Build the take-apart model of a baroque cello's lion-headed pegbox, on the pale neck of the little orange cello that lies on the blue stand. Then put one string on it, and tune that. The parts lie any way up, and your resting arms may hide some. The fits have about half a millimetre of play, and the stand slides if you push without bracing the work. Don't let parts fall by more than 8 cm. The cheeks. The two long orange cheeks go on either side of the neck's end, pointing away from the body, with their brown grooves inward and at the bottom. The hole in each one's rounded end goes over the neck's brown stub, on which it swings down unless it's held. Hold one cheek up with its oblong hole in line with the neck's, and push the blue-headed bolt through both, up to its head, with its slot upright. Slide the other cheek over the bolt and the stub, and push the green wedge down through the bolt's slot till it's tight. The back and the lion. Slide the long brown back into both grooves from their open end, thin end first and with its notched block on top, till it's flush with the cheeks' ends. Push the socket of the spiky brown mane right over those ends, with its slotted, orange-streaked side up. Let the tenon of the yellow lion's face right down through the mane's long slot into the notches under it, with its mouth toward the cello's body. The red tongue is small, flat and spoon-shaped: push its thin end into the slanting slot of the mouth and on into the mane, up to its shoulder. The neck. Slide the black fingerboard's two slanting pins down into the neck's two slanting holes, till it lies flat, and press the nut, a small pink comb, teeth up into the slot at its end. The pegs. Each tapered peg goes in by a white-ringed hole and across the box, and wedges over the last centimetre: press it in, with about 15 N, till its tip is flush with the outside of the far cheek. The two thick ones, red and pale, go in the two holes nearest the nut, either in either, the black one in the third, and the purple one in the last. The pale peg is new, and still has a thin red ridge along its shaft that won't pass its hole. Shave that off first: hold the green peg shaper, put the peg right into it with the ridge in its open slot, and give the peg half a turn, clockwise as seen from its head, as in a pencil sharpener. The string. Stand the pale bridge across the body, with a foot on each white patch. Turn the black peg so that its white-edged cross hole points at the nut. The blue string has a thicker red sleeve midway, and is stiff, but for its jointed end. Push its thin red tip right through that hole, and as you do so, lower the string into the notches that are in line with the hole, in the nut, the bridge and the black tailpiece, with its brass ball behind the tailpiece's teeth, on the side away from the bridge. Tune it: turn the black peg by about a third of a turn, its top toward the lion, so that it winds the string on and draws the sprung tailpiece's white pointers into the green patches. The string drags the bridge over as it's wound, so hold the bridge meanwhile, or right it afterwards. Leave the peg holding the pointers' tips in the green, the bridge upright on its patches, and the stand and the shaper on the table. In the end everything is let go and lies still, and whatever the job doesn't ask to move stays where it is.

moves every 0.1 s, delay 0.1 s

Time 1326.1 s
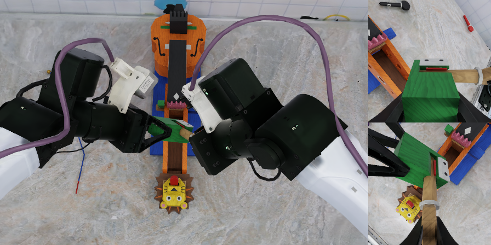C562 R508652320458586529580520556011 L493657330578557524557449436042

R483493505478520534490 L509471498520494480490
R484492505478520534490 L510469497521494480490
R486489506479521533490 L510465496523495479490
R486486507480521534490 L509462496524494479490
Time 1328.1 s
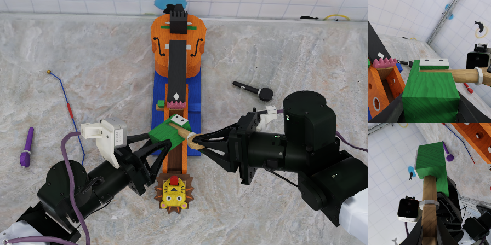C562 R508652322410534528514582445011 L493662328575506566558448438042

R498494497503500503490 L495492499507497498490
R498495496503500503490 L495492498507497498490
R498495496503500503490 L495492498507497498490
R498495496503500503490 L495492498506497498490
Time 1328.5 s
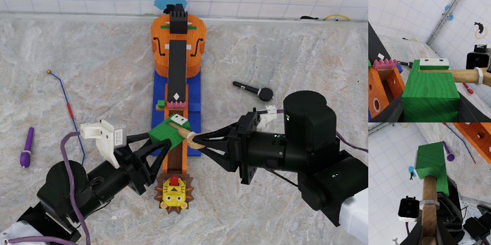C562 R508652322410534528513582445011 L493662328575505566558448438042

R498495496503500503490 L495492498506497498490
R498495497503500503490 L496492499506497498490
R499493499503500502490 L496491501506497498490
R499494500503500501490 L497491501505498499490
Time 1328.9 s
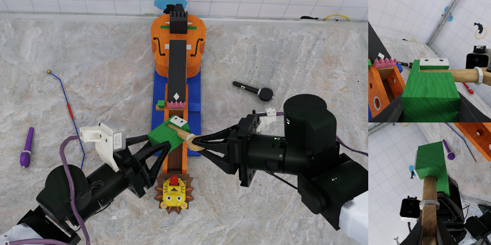C562 R508652322410532529512583445011 L493662327574503567559449437042

R499497500 L498494501503499499490
L499497501
hold
hold
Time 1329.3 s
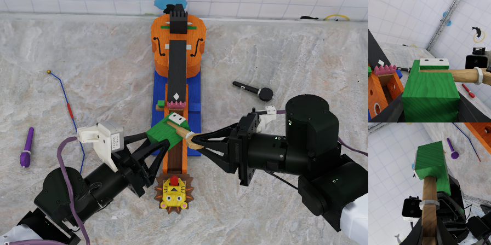C562 R507650322409530529511584447011 L492660327574501567559451436042

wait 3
R508500491498500499490
R516498483496500498490
R522493477496500498490
R523492473496499498490
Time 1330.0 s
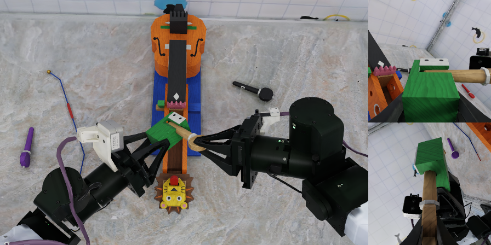C562 R511647317410530531510585448011 L492659327574499567559451435042

R522491476497498499490 L500502500
R520490480498498500490 L500503500
R513498486497498499490 L500503500
R507504490496497499490 L500503500
